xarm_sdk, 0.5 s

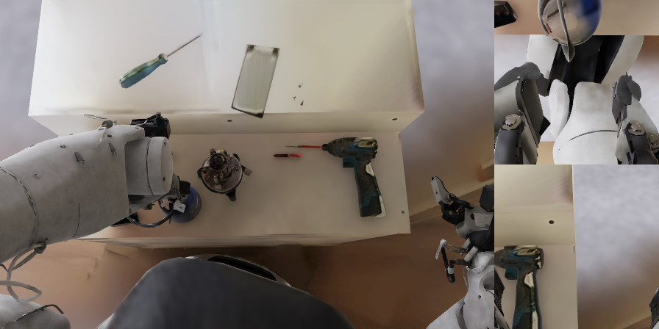R 454 -351 266, 93 25 -28, 26 -97 -1, 120. L 265 178 227, 2 0 -100, 33 -94 0, 54. Camera 194 -4 984, 22 7 -97, 29 -96 0
right.set_servo_cartesian([454.2, -350.6, 265.5, -178.4, -73.7, 13.4])
right.set_gripper_position(850)
left.set_servo_cartesian([265.2, 178.5, 227.0, 179.8, -0.9, 19.4])
left.set_gripper_position(380)

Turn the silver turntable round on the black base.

left.set_servo_cartesian([260.2, 178.2, 225.8, 179.8, -0.3, 19.3])
left.set_gripper_position(386)
